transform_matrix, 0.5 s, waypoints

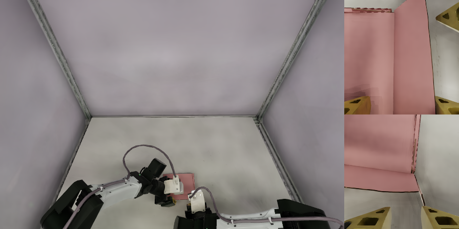R 173 -69 59, 74 1 -67, 12 -99 12, 23. L 215 25 53, 0 -64 -77, -100 -1 1, 47. Camera -73 42 861, 70 -2 -71, -1 -100 1
right matrix: 0.662 0.121 0.739 0.173 0.172 -0.985 0.008 -0.069 0.729 0.122 -0.673 0.059; gripper: 0.023
left matrix: 0.010 -1.000 -0.001 0.215 -0.767 -0.007 -0.642 0.025 0.642 0.007 -0.767 0.053; gripper: 0.047

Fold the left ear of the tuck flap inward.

right matrix: 0.654 0.130 0.745 0.185 0.203 -0.979 -0.007 -0.077 0.728 0.156 -0.667 0.042; gripper: 0.024
left matrix: 0.015 -1.000 -0.009 0.213 -0.777 -0.006 -0.630 0.028 0.630 0.016 -0.776 0.051; gripper: 0.048
